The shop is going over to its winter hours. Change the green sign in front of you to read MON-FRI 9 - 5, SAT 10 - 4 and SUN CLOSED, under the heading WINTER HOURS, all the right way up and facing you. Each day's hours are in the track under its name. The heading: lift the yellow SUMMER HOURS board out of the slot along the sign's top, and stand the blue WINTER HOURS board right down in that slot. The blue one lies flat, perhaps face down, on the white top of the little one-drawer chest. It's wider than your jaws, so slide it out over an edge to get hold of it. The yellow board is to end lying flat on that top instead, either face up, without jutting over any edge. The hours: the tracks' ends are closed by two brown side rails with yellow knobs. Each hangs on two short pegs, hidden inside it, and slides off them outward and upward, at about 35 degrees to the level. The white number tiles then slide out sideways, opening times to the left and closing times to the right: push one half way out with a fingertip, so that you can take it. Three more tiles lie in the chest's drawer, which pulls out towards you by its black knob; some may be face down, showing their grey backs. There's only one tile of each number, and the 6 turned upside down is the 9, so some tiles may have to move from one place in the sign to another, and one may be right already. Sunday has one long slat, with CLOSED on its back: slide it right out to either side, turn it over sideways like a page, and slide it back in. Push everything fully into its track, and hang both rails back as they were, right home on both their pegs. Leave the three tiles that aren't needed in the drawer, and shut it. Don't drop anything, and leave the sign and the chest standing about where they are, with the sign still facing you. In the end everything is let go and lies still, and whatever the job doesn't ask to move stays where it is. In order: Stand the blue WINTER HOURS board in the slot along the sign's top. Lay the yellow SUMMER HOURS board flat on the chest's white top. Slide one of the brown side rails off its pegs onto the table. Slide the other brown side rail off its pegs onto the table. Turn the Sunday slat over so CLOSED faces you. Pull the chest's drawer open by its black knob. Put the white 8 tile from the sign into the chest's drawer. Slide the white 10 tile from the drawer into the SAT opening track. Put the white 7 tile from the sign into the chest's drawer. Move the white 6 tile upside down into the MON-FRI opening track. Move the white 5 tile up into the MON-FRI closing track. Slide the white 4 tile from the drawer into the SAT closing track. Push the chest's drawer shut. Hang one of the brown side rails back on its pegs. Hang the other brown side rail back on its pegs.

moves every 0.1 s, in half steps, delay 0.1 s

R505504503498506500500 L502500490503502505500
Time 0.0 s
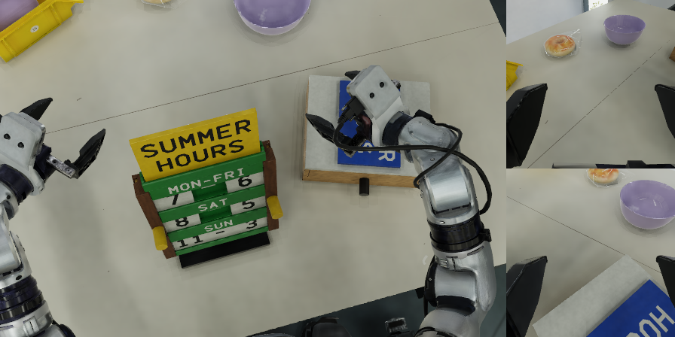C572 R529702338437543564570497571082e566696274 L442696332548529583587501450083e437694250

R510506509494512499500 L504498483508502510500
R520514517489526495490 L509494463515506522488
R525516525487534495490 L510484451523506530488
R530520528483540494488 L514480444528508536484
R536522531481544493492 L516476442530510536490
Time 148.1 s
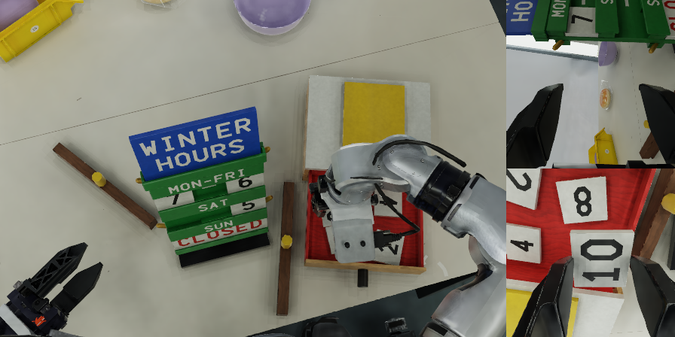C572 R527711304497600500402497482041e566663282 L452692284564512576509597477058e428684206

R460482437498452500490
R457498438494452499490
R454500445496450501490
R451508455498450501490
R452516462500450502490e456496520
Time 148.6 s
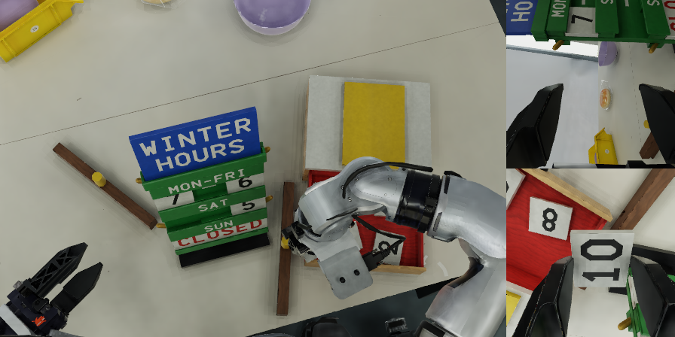C572 R517710292498600496414496449041e560660284 L452692284564512576509597477058e428684206

R450526469501450502490e450502521
R455536473500450500490
R455540473500452500490
R454538477502452500490
R452534476501452502490
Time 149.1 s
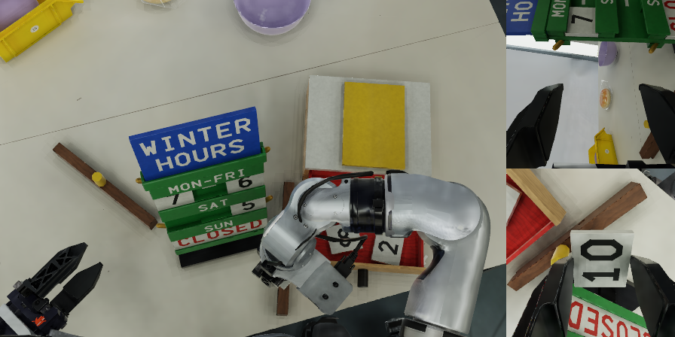C572 R506717284499600495440496420041e549664288 L452692284564512576509597477058e428684206

R450532476501452502490
R450530476501454502490
R450530476502452500490
R453528474502452500490
R453528474502452500490
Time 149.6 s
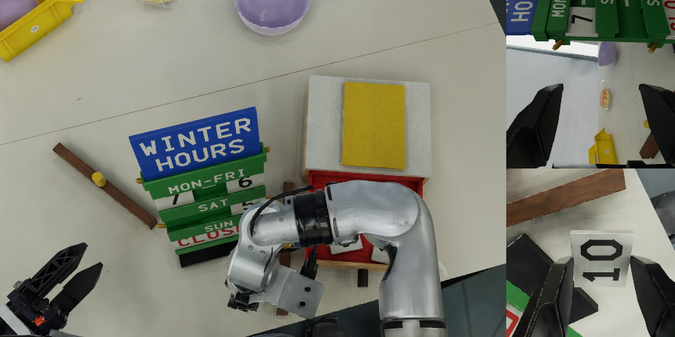C572 R495725277500600495473495404041e535671289 L452692284564512576509597477058e428684206

R456526477501456502490
R462522480501462502490
R470516487501472502490
R482516491502482500490
R489518495500490500490
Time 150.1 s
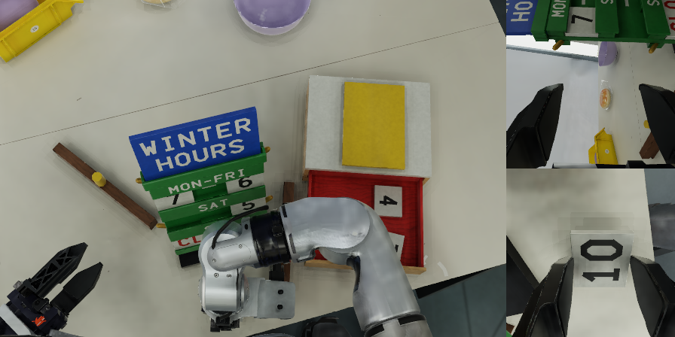C572 R487731271500600495498495400041e525677287 L452692284564512576509597477058e428684206

R494518499500494500490
R494514499
R494512499e492498498
R495508497e492490498
R497510497
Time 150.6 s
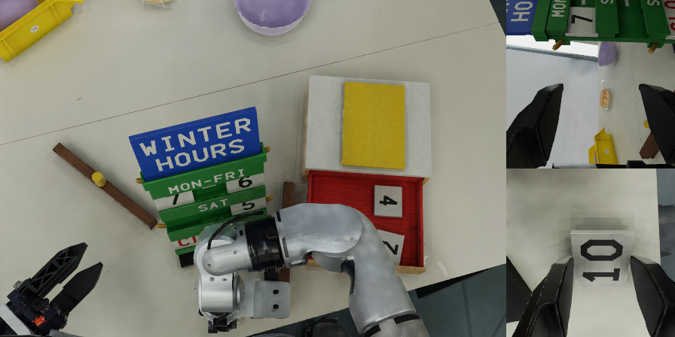C572 R487734272501600495499495400041e524679286 L452692284564512576509597477058e428684206

R499514496
R499510496
R499504496
hold
hold
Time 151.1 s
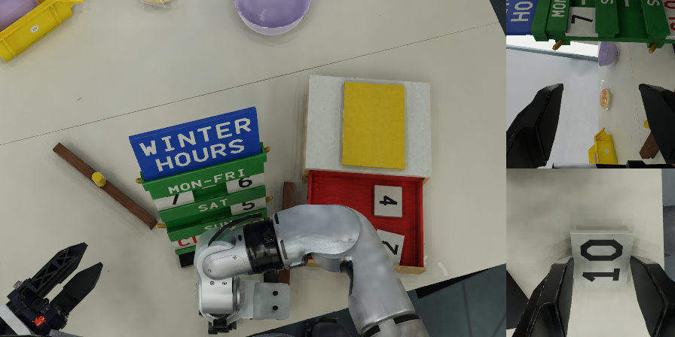C572 R487736271500600495499495400041e524679286 L452692284564512576509597477058e428684206

hold
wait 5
R500500500500498500518 L505508497494502501500
R500500500500498500518 L509514496488502499500
R500500500500498500515 L520530493474504496500
L529538491465506493500
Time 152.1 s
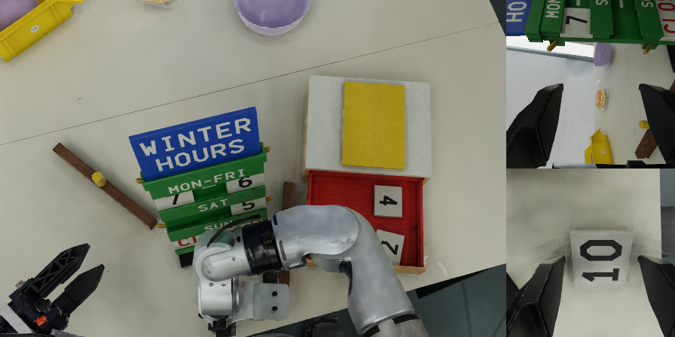C572 R487736271501600495501495400057e523679286 L453694283565517574508595471058e428682206

L534546488458506494500
L534548488456506493500
Re498486501 L534548488455506491500
Re498484501 L532548487455506491500
R502492500 L532550485455504491500
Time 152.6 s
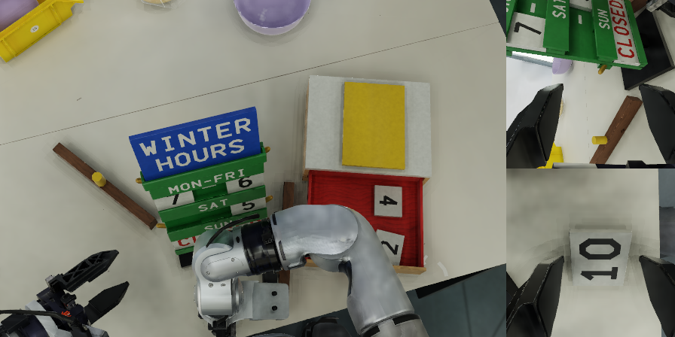C572 R486735271501600495502495400057e523678286 L460704281570536562509581442058e427676209

R504484501 L532552485452504493500
R505464503498504501500 L535554484452504493500
R508452502495508505500 L533556483450504492500
R513454507488518514500 L534558479449504492500
R517462506481524520500 L534558477448506494500
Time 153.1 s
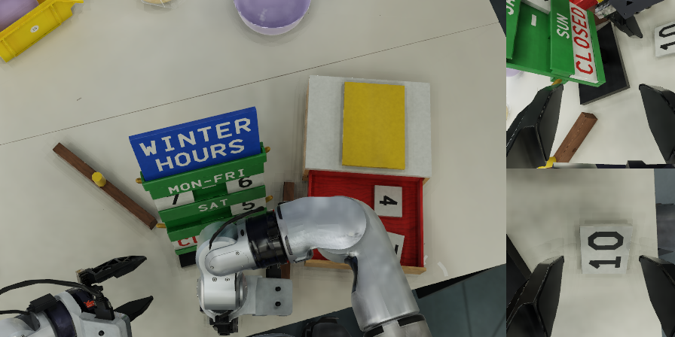C572 R488729273497600494497494400057e528674288 L467714278574550545509559420058e426676214

R520468509477530525500 L534558477448506494500
R519468507477530527500 L534558477450506494500
R517466508479530528500 L534558477450506494500
R516464510479528528500 L532556477450508496500
R516466512479528528500 L532552479451508496500
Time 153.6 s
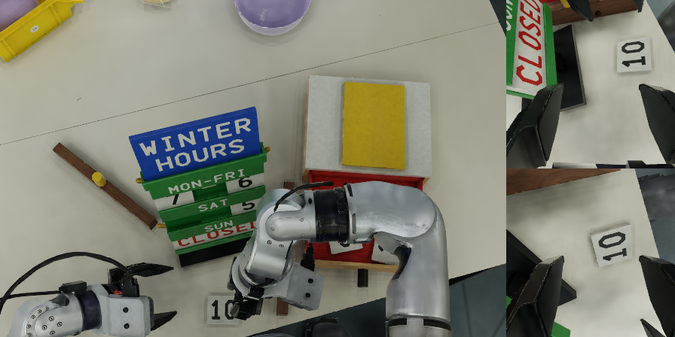C572 R495723277478596481476476406057e545674289 L475725275578558522506528404058e426684220

R513468513483526527500 L526548479455506497500
R506474510487518521500 L521540482466504498500
R504474509489516520500 L516530485472502497500
R506478510489516518500 L513524489478502499500
R510480511490518516500 L512518493482504498500
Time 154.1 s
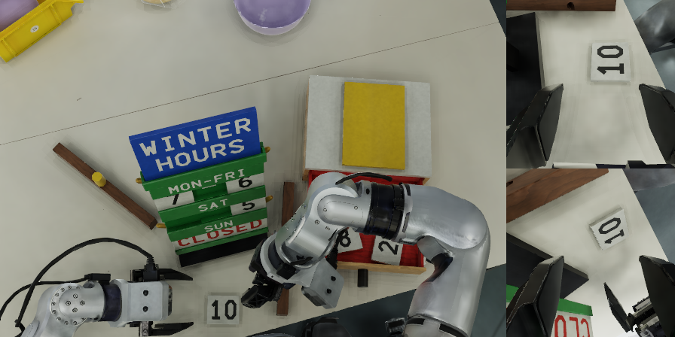C572 R500719280461589476465461415057e558676286 L479732272580560506505504400058e427691225

R504480507490514514500 L512516493486504499500
R502480509493512513500 L507510496492502500500
R502482509493512513500 L505504497
R504484507493512513500
R504486507493512511500 L504500499
